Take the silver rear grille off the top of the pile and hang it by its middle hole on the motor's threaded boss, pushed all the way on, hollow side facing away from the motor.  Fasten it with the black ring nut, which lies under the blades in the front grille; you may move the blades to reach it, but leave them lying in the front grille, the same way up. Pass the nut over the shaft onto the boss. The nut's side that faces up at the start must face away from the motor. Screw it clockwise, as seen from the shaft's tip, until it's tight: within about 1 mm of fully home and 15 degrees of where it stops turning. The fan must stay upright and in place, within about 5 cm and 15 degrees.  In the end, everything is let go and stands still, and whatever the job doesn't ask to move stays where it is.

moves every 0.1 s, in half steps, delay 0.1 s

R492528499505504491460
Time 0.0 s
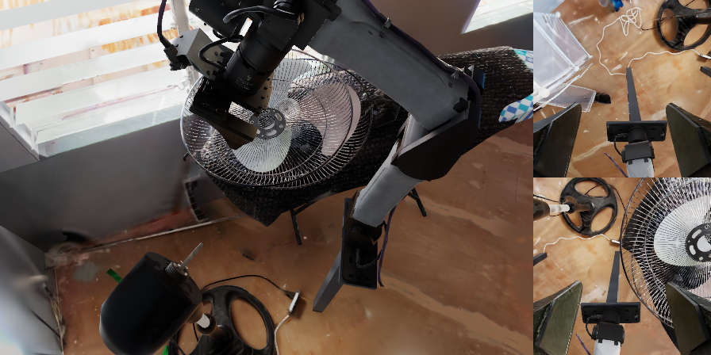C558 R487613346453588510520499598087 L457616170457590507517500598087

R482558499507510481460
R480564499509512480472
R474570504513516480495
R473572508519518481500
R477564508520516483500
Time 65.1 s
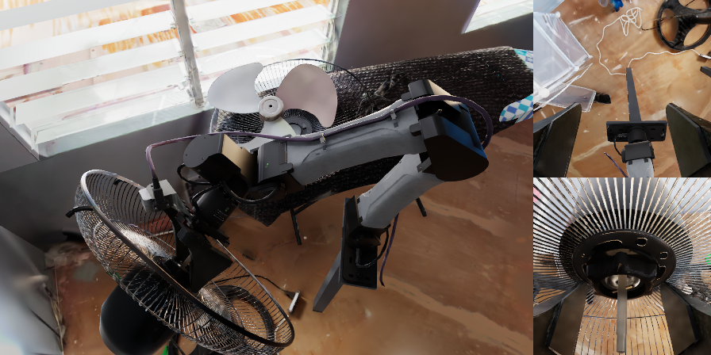C558 R465644289438536431450550571076 L457616170457590507517500598087

R494494503
R504488514
R514484524
R532474540
R547470545
R555474540
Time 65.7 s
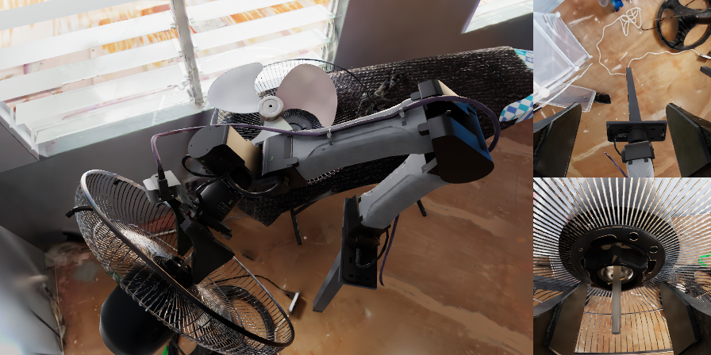C558 R467641296434535434451547574076 L457616170457590507517500598087

R545486519497494496500
R542494512497492494500
R538494510497492494500
R537490515497494496500
R532484511495494497500
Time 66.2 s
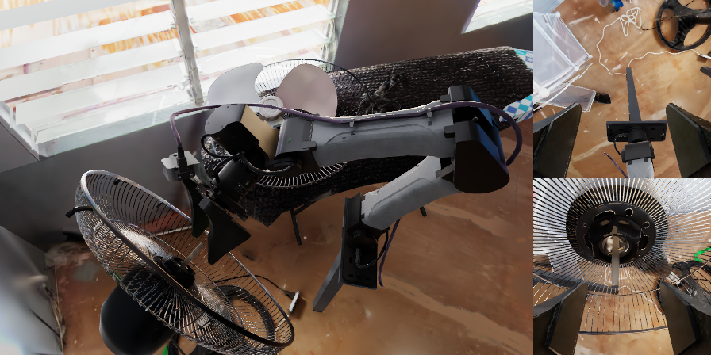C558 R473639301434536434452547574076 L457616170457590507517500598087

R527482506496494499500
R525482504496494499500
R523478505496494501500
R521474507496494503500
R519472505496494503500
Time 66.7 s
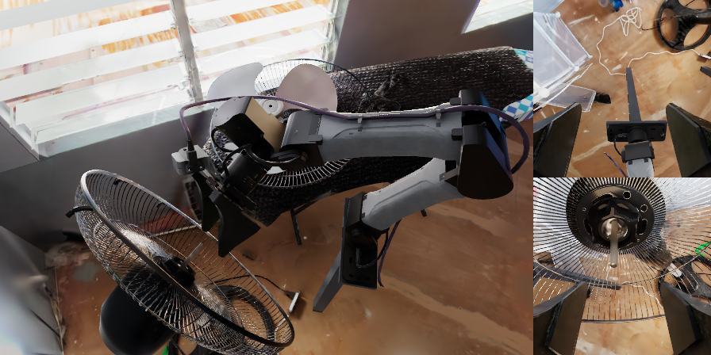C558 R476639304436537433452549573076 L457616170457590507517500598087

R514472502497494505500
R510470497497494505500
R505470495497496505500
R503470495497496505500
R501470496497496505500
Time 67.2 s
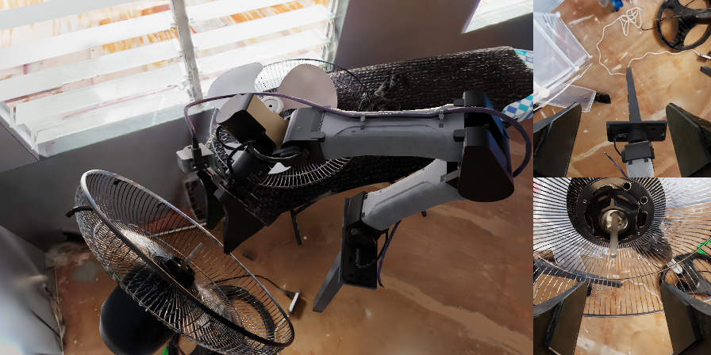C558 R478640304436538433452549573076 L457616170457590507517500598087

R501470496497496505500
R502474498499498504500
R504484497
R504494499
hold
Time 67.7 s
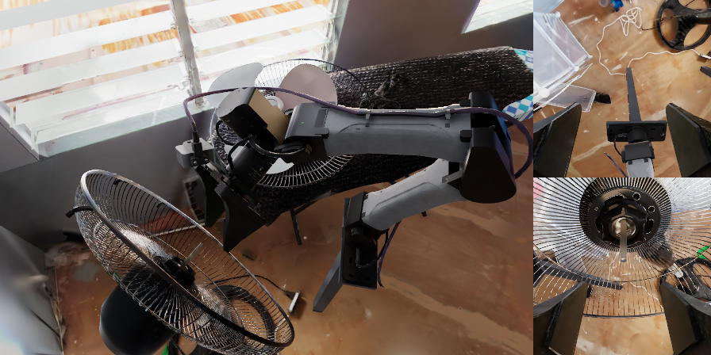C558 R478635304436535431450549572076 L457616170457590507517500598087

hold
hold
hold
hold
hold
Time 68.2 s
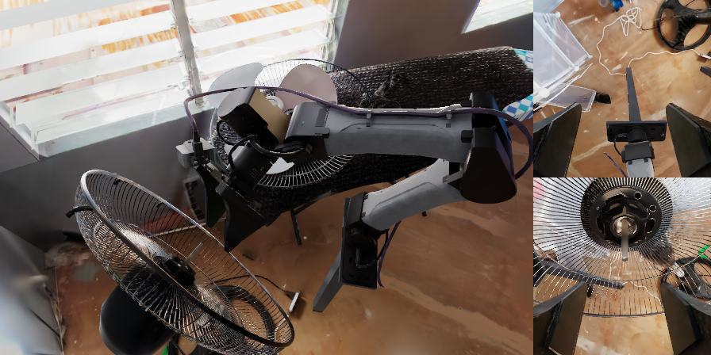C558 R478635304437536431450549571076 L457616170457590507517500598087

hold
hold
hold
hold
hold
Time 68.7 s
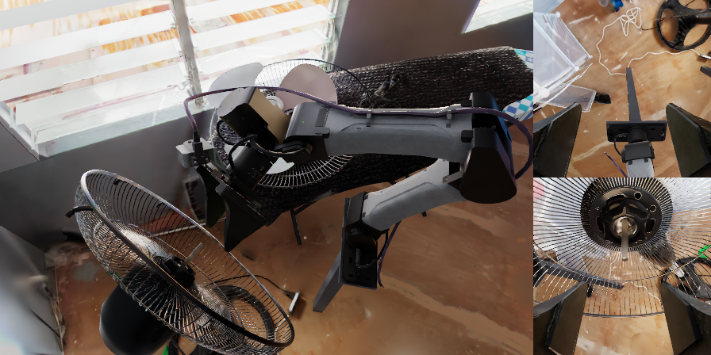C558 R478635304437536431450549571076 L457616170457590507517500598087

hold
hold
hold
hold
hold
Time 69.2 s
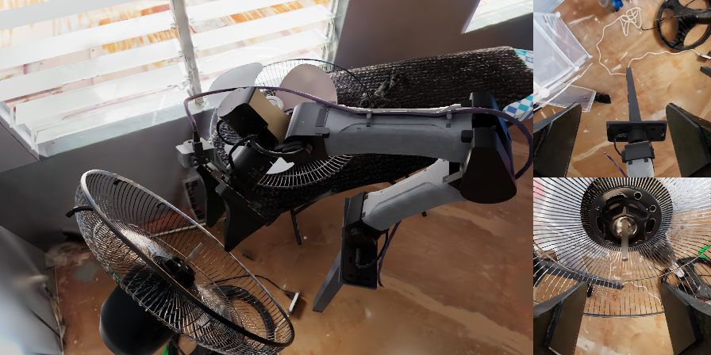C558 R478635304437536431450549571076 L457616170457590507517500598087

done
